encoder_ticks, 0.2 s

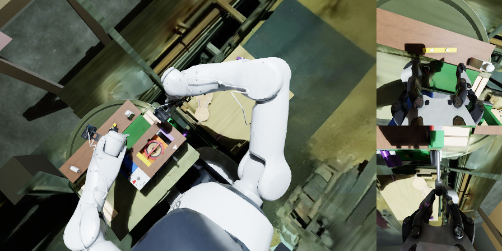R joints -136 53 115 -98 -17 -39 24, 420 -254 226, 3 16 -99, 100 3 3, 16. L joints 4 -82 21 -60 -51 56 -7, 566 89 131, 45 13 -88, 28 -96 0, 84. Camera 231 -151 1132, 7 -8 -99, -73 -68 0
505,2655,3351,935,1852,1608,2325,16,2091,1118,2284,1364,1467,2688,1964,84

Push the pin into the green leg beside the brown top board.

503,2662,3355,932,1861,1613,2329,0,2091,1118,2284,1364,1467,2688,1964,84
